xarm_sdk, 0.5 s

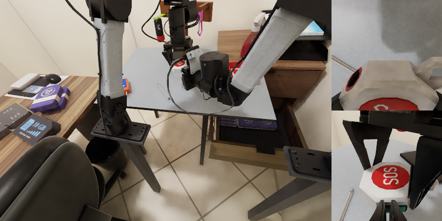R 262 121 106, 73 67 -15, 68 -73 6, 7. L 302 151 104, -19 -5 -98, -5 -100 6, 72. Camera -241 4 438, 62 29 -73, 28 -95 -14
right.set_servo_cartesian([262.2, 120.6, 105.7, 157.8, -80.4, 64.8])
right.set_gripper_position(63)
left.set_servo_cartesian([302.4, 150.6, 103.7, 176.7, 10.7, -3.5])
left.set_gripper_position(622)

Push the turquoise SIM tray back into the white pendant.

right.set_servo_cartesian([240.6, 101.8, 104.3, 157.2, -80.7, 65.6])
right.set_gripper_position(59)
left.set_servo_cartesian([301.7, 147.8, 104.8, 175.9, 11.3, -3.6])
left.set_gripper_position(265)
